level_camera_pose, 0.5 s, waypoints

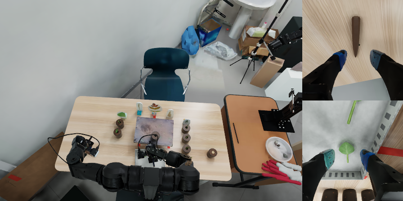R 41 1288 341, 9 99 9, -18 -7 98, 43. L -397 1234 353, -3 100 2, -42 1 -91, 41. Camera 1309, 2 85 52, 100 -2 0
R510822335509599509482493598043 L401809338497600502458501409041

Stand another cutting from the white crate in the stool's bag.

R510823335508599508482493598042 L401809338497600502458501409042
